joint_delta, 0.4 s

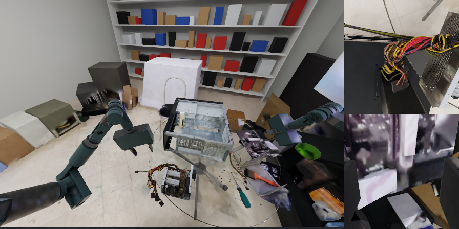R joints -50 16 57 -104 63 77 -68, 585 -584 174, 46 -12 -88, 89 4 46, 42. L joints -124 -93 137 -113 -36 123 -76, 464 143 186, 3 -21 -98, 13 -97 21, 79. Torso joints 0. Base. Camera 104 2 695, 80 -1 -61, 0 -100 1

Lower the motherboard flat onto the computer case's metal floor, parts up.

R481449499474520475522500 L500500500500500500500501 B506502519
